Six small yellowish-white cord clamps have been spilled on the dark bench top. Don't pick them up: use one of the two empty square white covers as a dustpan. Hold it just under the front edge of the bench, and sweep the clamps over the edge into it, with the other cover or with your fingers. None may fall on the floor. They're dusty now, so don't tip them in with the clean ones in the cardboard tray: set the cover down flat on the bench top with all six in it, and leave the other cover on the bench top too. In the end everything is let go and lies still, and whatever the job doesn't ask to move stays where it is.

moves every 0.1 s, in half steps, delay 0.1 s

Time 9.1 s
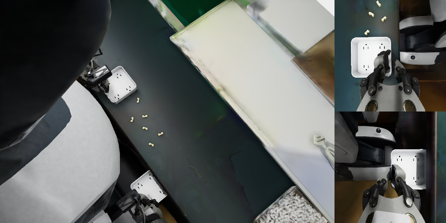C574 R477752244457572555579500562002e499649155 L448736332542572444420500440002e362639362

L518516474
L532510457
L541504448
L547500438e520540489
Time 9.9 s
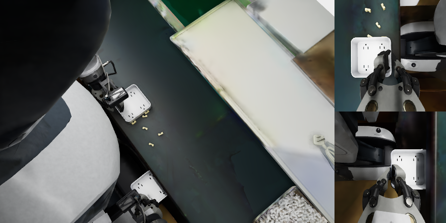C574 R477752244458572554579500562002e499649155 L462739314542572445420500440002e367653356

L547498435
L548498433
L548498433e541542479
L547498435e542540481
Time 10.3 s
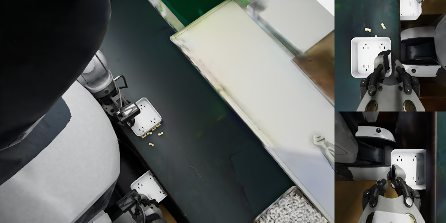C574 R477752244458572554579500562002e499649155 L471739301542572445420500439002e373663350

L546498437
L548498436
L548498436
L548498436
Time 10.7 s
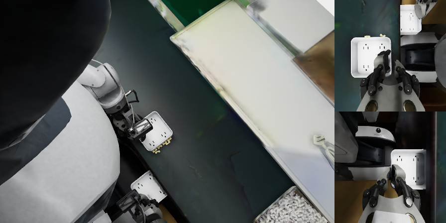C574 R477752244458572554579500562002e499649155 L481738288542572445420500440002e381671344

L547498435
L543498440
L541498443
L532498457
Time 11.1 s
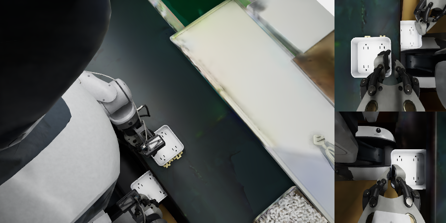C574 R477752244458572554579500562002e499649155 L490738276542572444420500440002e389677337

L527498465
L517490485
L513478499500502500499
L540474508500508500499
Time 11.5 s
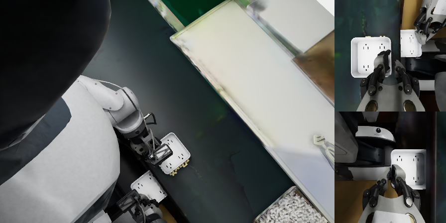C574 R477752244458572554579500562002e499649155 L494737271541572444420499440002e396680333

L571474513501512498499
L605480513501514498499
L617490513501518498499
L619498514501514498499e634478517
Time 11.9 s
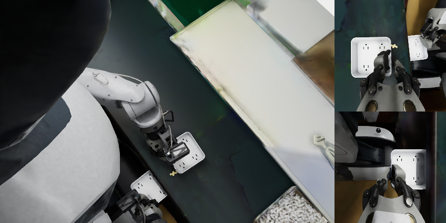C574 R477752244458572554579500562002e499649155 L508734272535572440414498449002e410680333

L612504514501508498499e624466517
L577510511503506499499
L550510508
L522508503
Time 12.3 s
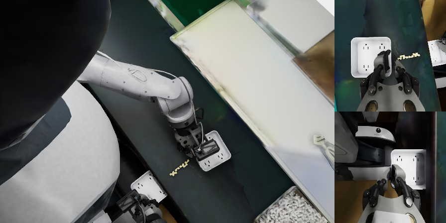C574 R477752244458572554579500562002e499649155 L527734274532571438412499453002e431676335

L507502500e512492511
Le504494512
hold
hold
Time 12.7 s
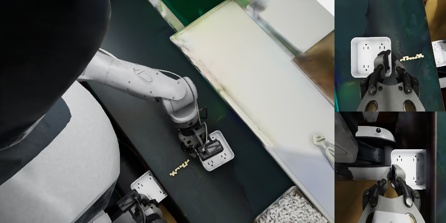C574 R477752244458572554579500562002e499649155 L529735274532572438411499454002e434675335

hold
L497504501
L493506500500498500499
L482512495
L474516489500498500499e483500518
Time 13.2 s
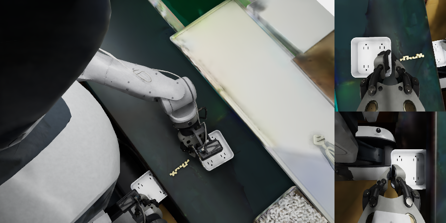C574 R477752244458572554579500562002e499649155 L528736274532572438412499453002e433675336

L462514481e476502520
L454510478
L449504472
L445502470
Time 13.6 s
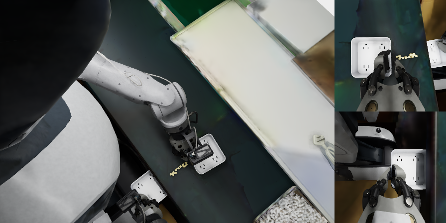C574 R477752244458572554579500562002e499649155 L521738271533572439412500452002e428676338

L444502469
L445502467
L450502471
L455500474
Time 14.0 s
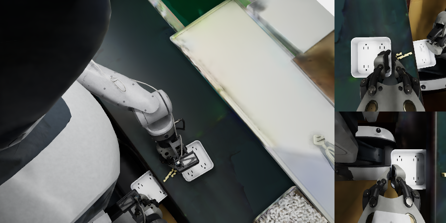C574 R477752244458572554579500562002e499649155 L511738265533572439412500452002e420678338

L460500477
L461502478
L463502480
L461502478
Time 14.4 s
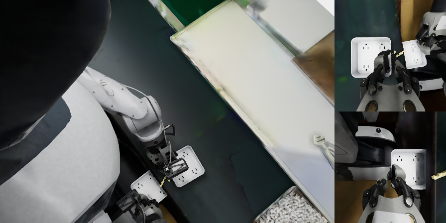C574 R477752244458572554579500562002e499649155 L504738261533572439412500452002e414679338

L461500478
L461500478
L463500480
L463502480
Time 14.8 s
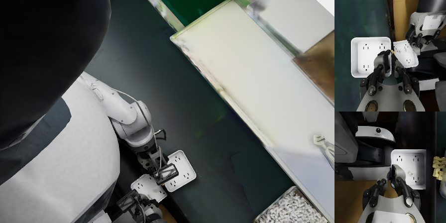C574 R477752244458572554579500562002e499649155 L497738258533572439412500452002e410679338

L471500482
L477496487
L490494493
L495496497
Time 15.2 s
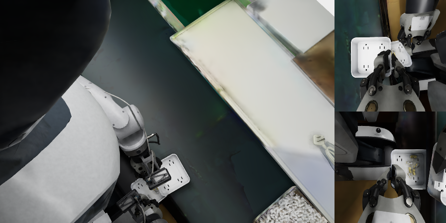C574 R477752244458572554579500562002e499649155 L492738255533572439412499452002e406680337

hold
hold
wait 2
R493500493 L500496507500496500499
R487500487 L503494514500492500499
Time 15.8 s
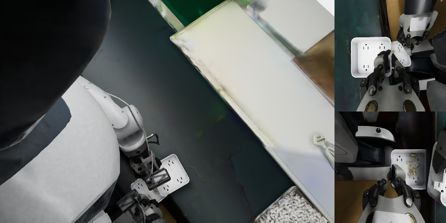C574 R477752244458572555579500562002e499648155 L492737255533572439412499452002e406679337

R477496470 L509488530500486500499
R468492459 L511484544500480500499
R473472455 L499486555500484500499
R482452459 L485490558500490500499
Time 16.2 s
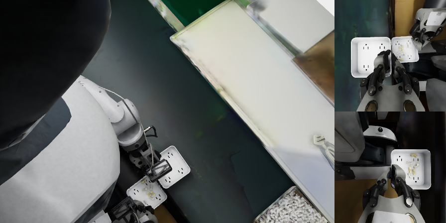C574 R473751238458572555579499561002e502643154 L493735261539572442418499443002e401678340

R499430470 L474496562500494500499
R508416474 L467500562
R526430494 L463502564
R537450506498492503499 L464502563
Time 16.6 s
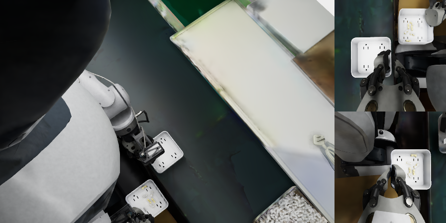C574 R475738234459572556580499560002e515629155 L487734273541572444420499440002e393674347

R564476537 L472504551
R583494556 L478508539
R599504575 L488510521
R603504583505506496499 L494514513
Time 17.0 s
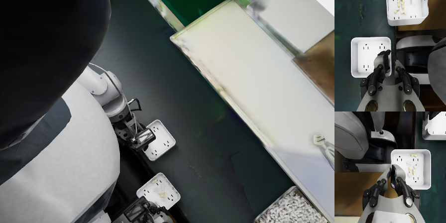C574 R486734240454572552577503564002e521626158 L481735282541572444420499440002e387669352

R589506575506508495499e452586499 L497514508
R570510560505504496499 L497512505
R538516536 L498506503
R525518524 L499504502
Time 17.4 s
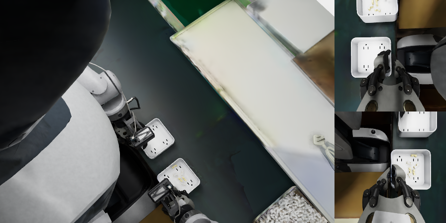C574 R501736251457573553578501562002e511641157 L481738284541572444420499440002e387668352

R508514510e508512510
R504510505e514500507
R502504501
hold
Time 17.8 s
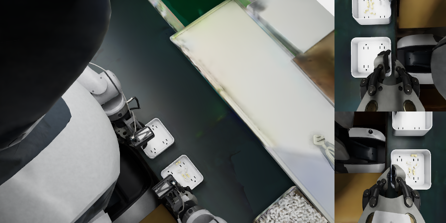C574 R503739254457572554579500562002e511645158 L481738284541572444420499440002e387668352

hold
hold
R501502498500500500519 L500500500500500500519
R501502498500500500519 L500500500500500500519
R501500498500500500514 L500500500500500500515
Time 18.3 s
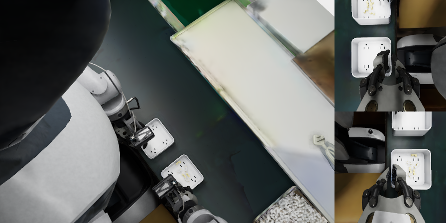C574 R503739254457572554579500562011e511645158 L481738284541572444420499440011e387668352

hold
hold
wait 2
R499490502 L500490500
R499480502 L500480500
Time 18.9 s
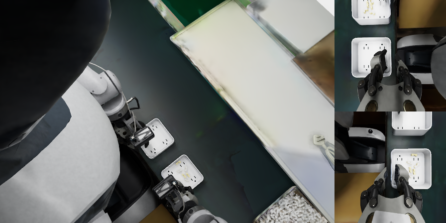C574 R503739254457572554579500562019e512644158 L481738284541572444420499440020e387668353

R506458495 L497458508
R510442485 L494442515
R519434472 L485430529
R523432460 L477426537
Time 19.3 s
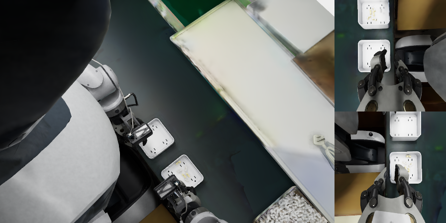C574 R505729253458571557580500560019e519632159 L479729285541572443420499440020e384665355

R517450458494494498500 L480444532
R508470457491492499500 L486462524
R507484476496496499500e514454522 L492482512
R504496491 L498494506
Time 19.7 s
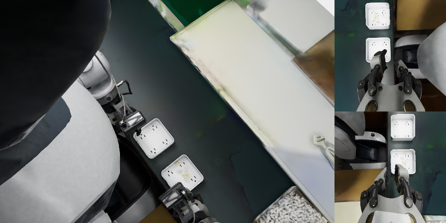C574 R508720247457572555579500561019e534607170 L476719290541572443420499440020e380659360

hold
hold
hold
hold
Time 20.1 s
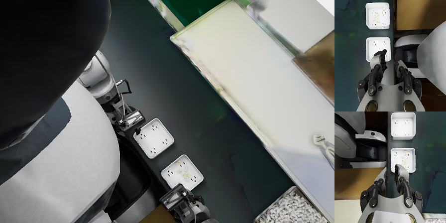C574 R509719247457572555579500561019e534606170 L475718290541572444420499440020e380658361

hold
hold
hold
hold
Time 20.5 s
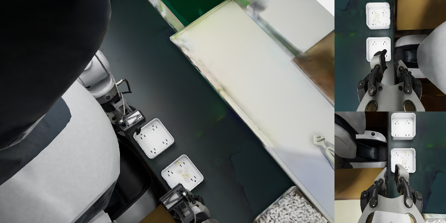C574 R508719247457572555579500561019e534606170 L476718291541572444420499440020e380658361

hold
hold
hold
hold
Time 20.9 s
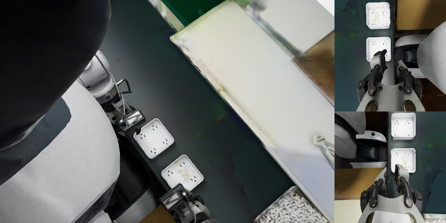C574 R508719247457572555579500561019e534606170 L476718291541572444420499440020e380658361

hold
